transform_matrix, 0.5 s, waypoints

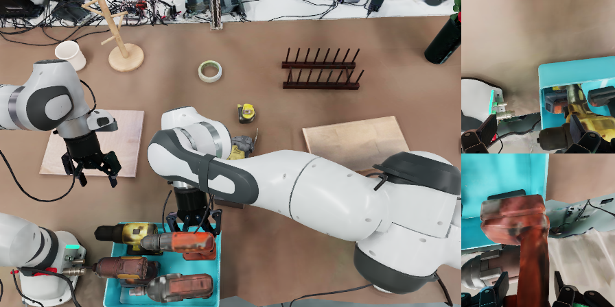R -27 50 238, -78 -9 -62, -2 -98 18, 58. L 154 333 223, -55 -7 -83, -9 -98 15, 88. Camera -155 -28 1072, 42 -1 -91, -4 -100 -1
right matrix: 0.623 -0.025 -0.782 -0.027 -0.157 -0.983 -0.094 0.050 -0.766 0.181 -0.616 0.238; gripper: 0.058
left matrix: 0.831 -0.094 -0.548 0.154 -0.158 -0.985 -0.071 0.333 -0.533 0.145 -0.834 0.223; gripper: 0.088

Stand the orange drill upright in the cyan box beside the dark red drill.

right matrix: 0.614 -0.031 -0.788 -0.039 -0.151 -0.985 -0.079 0.059 -0.774 0.168 -0.610 0.242; gripper: 0.018
left matrix: 0.832 -0.094 -0.547 0.154 -0.158 -0.985 -0.071 0.333 -0.532 0.146 -0.834 0.223
